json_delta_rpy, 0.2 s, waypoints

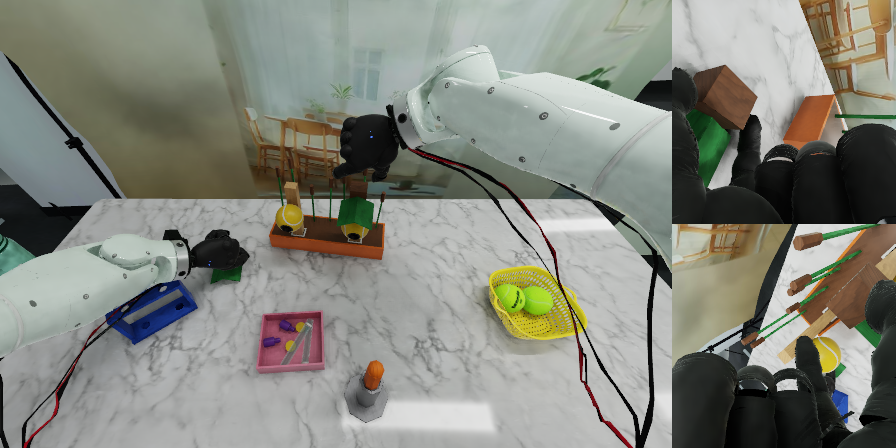R 633 -58 266, 27 -4 -96, -16 -99 0, 54, tips -11 -110 203, -7 -177 194, -10 -130 105, 7 -131 92, 23 -123 99. L 613 273 39, 73 26 -63, 27 -96 -9, 50, tips -38 113 208, -40 180 193, -21 130 100, -12 126 85, 11 123 92. Camera 170 -11 611, 68 0 -74, 0 -100 0

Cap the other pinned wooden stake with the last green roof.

{"right": {"position": {"x": -0.2, "y": -1.9, "z": -2.0}, "rotation": {"roll": -0.4, "pitch": -0.1, "yaw": 0.0}, "grip": 0.61, "thumb": {"thumb_x": 0.3, "thumb_y": -0.2, "thumb_z": 0.0}, "index": {"index_x": 0.2, "index_y": 0.2, "index_z": 0.0}}, "left": {"position": {"x": 3.1, "y": 1.2, "z": -6.0}, "rotation": {"roll": -0.2, "pitch": 0.0, "yaw": 0.2}, "grip": 0.57, "thumb": {"thumb_x": 0.5, "thumb_y": 0.2, "thumb_z": 0.0}, "index": {"index_x": 0.3, "index_y": -0.3, "index_z": 0.0}, "little": {"little_x": -0.1, "little_y": 0.1, "little_z": -0.1}}}
